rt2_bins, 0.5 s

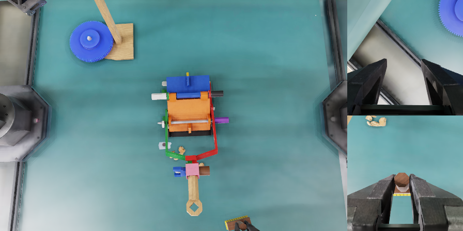R -245 -119 127, 69 16 -71, 23 -97 0, 14. L 258 336 237, 35 8 -93, -72 -62 -32, 35. Camera -156 -7 792, 22 4 -97, 0 -100 -5

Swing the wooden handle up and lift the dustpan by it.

0 128 128 128 128 128 128 255 111 135 119 155 155 69 138
